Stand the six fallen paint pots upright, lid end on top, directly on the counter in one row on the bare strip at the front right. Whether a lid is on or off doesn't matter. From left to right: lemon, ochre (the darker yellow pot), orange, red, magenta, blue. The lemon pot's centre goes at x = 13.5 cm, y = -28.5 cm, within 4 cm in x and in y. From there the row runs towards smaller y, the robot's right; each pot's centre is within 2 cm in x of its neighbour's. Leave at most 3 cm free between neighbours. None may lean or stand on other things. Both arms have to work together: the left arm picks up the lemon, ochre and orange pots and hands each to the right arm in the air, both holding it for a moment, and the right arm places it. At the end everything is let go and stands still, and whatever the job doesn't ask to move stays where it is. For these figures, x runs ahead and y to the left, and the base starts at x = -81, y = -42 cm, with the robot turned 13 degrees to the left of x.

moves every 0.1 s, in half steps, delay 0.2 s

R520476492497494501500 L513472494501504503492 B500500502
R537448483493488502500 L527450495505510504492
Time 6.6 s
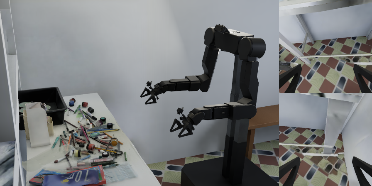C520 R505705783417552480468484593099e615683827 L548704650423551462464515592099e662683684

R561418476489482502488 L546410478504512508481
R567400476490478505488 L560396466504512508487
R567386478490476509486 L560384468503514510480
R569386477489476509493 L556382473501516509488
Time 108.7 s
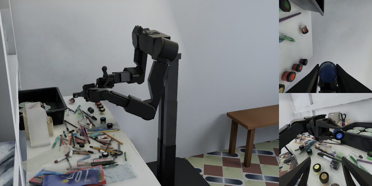C520 R437660727467496406406514532058e490673839 L417659709453509588490401505032e513679671

R500490432480498497500 L539496454527490482490
R496492433484498499500 L539496448529488483490
R491496440490500499500 L547490444526488486490
R492500451 L551488444522490486490
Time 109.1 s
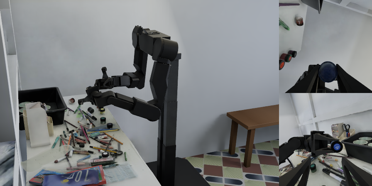C520 R436655717467483407406518530058e489678828 L423658704450496586477404482032e520681672

R497504465 L540488457513492494490
R497502465 L514486490503494499490
R495502460 L499486515
R494498458 L493484525
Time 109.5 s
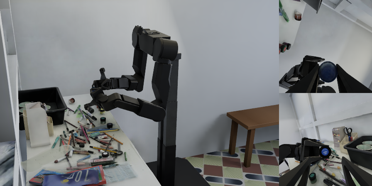C520 R434654709466479408406519530058e486681819 L429657696444489582470410468032e526683674

R498498463 L498486518
R499504472 L501488511
R500504475 L502488501
R500504477 L502490501
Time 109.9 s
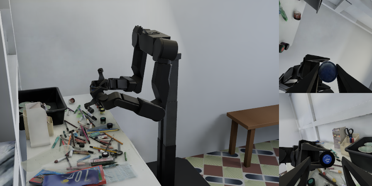C520 R432653704466479408406519530058e484682814 L428656699444489582470411467032e526683676

R503504480 L502490501
R505504480 L503490499
R503504480 L503492499
R503502480 L501494498
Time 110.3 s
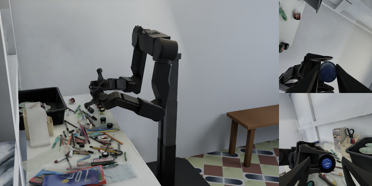C520 R431652701466479408406519530058e482682811 L428655699444489582470410467032e526683676

R503504484
R506506487
R508508490
R508506490
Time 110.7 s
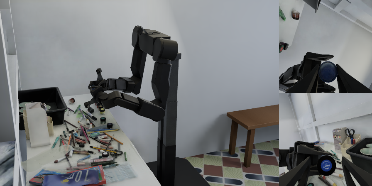C520 R430652699466479408406519530058e481683809 L429655699444489582471410468032e526683676

R507506492
R507506492
R506504494
R503502497
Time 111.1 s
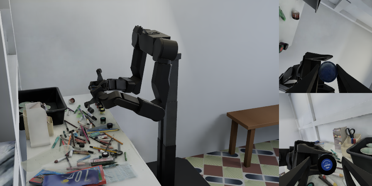C520 R431652699467480408406519530058e481683809 L429655699444489582471410468032e526683676

hold
hold
hold
R497500497500498500487
R491500495500500500487
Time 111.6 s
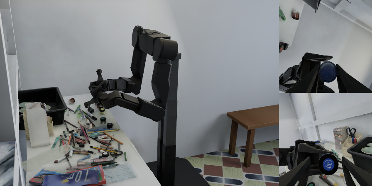C520 R431653698467480408406519529058e481683809 L429655699444489582471410468032e526683676

R491498495500500500468
R497496497498500499477
R500496500498500499488
R500496500500500500490
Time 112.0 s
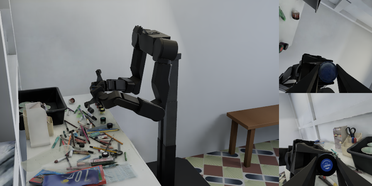C520 R430653698467480408406519530033e481683808 L429655699444489582471410468032e526683676

R500496500500500500490
R500496500498498499490
R500496500
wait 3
L500500500500500500519
L500500500500500500519
L500500500500500500515
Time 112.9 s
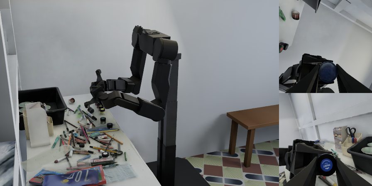C520 R430653698467480408406519529032e481683808 L428655699444489582471410468033e526683676

hold
hold
hold
hold
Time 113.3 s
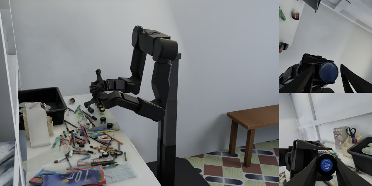C520 R430653697467480408406519529032e480682809 L428655699444489582471410468048e526683675

R497502527 L515504480
R493504551 L529506459
R489514575513504500490 L536510445
R490520585520504496490 L537516441
R500510574518502498490 L533514454
R497510571524504498490 L528512461
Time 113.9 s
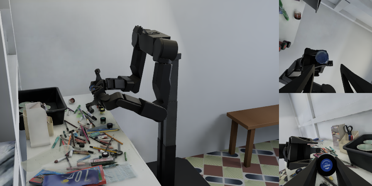C520 R428655706467485407406520530032e480681815 L433655693444489582471410468048e529682672

R498516573532504492490 L526510462
R500516580536504493490 L517510474
R500514580535502495490 L509510486
R501512577534502493490 L506508496
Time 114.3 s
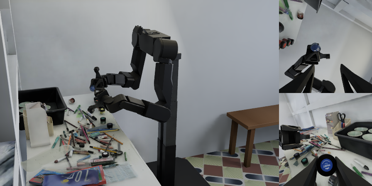C520 R426660719465507406408518535032e481677828 L437656686444489582471410469048e534682669

R498514578536504493490 L506508496e512496489
R499514576536502493490 L504506495e510496489
R499516576534502493490 L501508496
R497516577536504493490 L498504499
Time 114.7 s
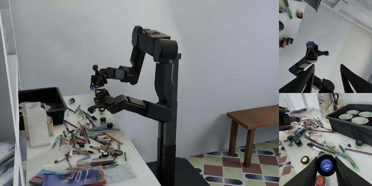C520 R425665734465533412410514541032e479670840 L438656685444488582471410467048e535681668

R499516576537504492490
R500516572536502493490
R496518573536502493490
R494524568534502493490
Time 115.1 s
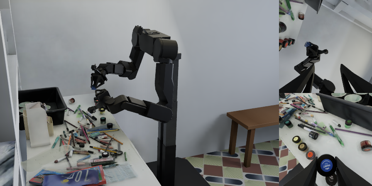C520 R423670748467558425412510547032e477662850 L438656685444489582471410468048e536681667

R494528561534504495490
R492542548529504495490
R493554540525502494490
R493570527518502496490
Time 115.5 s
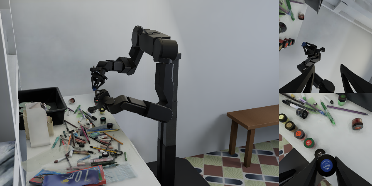C520 R423676761470575442413504550032e475655856 L438656685444489582471410468048e536681667

R491572520511502499490
R501566511506500496490
R507566509506500496490
R508552503
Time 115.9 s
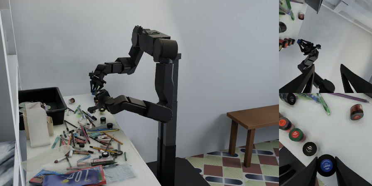C520 R420686764470580449414500551032e475655856 L438656685444489582471410468048e536681667

R511542499
R511526499
R510516501
R510512501
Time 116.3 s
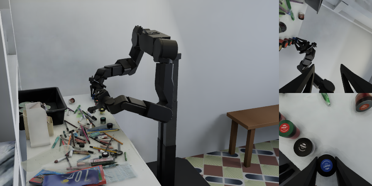C520 R420693765470581450414500551032e476656856 L438656685444489582471410468048e536681667

R510512501
R509508499501500498518
R508508501501500498518
R506506500501500498515
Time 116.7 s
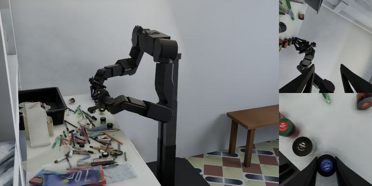C520 R420694765470581450414500551033e476656856 L438656685444489582471410468048e536681667

hold
R496496501
R496496501
R496496501
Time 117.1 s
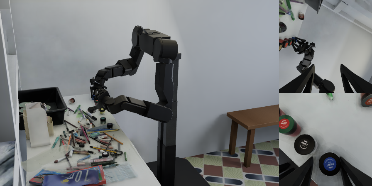C520 R422695765471582450414500551049e477656856 L438656685444489582471410468048e536681667

R496496501
hold
R504476512
R513456524
R517432529
R519430530
R516436522
R515448518
